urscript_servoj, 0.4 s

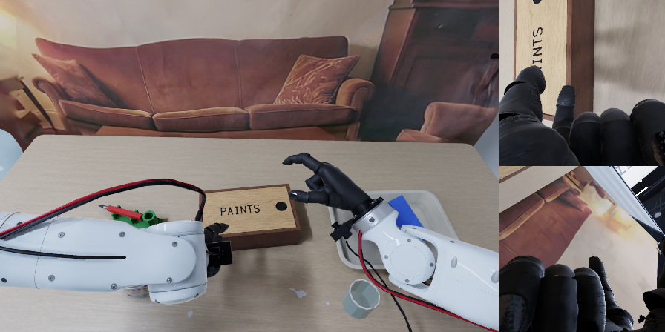R joints -53 -33 14 -91 8 -28 -35, 469 -99 229, -2 99 14, -100 -1 -5, 68, tips -15 -108 197, -9 -191 202, -6 -136 119, 4 -134 105, 26 -135 103. L joints 16 -54 18 -115 -128 -11 78, 418 48 125, 85 -47 -24, -3 41 -91, 31, tips 14 132 192, 18 174 190, -1 143 106, 14 142 90, 39 133 86. Camera 89 -14 686, 69 0 -73, -1 -100 -1
servoj([-0.9293, -0.5751, 0.2529, -1.5905, 0.1375, -0.4856, -0.6124]) # right
rq_move(64) # right
set_thumb([-0.015, -0.108, 0.197]) # right
set_index([-0.009, -0.191, 0.202]) # right
set_middle([-0.006, -0.136, 0.119]) # right
set_ring([0.004, -0.134, 0.105]) # right
set_little([0.026, -0.135, 0.103]) # right
servoj([0.2830, -0.9354, 0.3206, -2.0130, -2.2350, -0.1970, 1.3680]) # left
rq_move(172) # left
set_thumb([0.014, 0.132, 0.192]) # left
set_index([0.018, 0.174, 0.190]) # left
set_middle([-0.001, 0.143, 0.106]) # left
set_ring([0.014, 0.142, 0.090]) # left
set_little([0.039, 0.133, 0.086]) # left

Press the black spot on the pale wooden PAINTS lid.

servoj([-0.6586, -0.5496, 0.2219, -1.5775, -0.1376, -0.4585, -0.1568]) # right
rq_move(57) # right
rq_move(164) # left
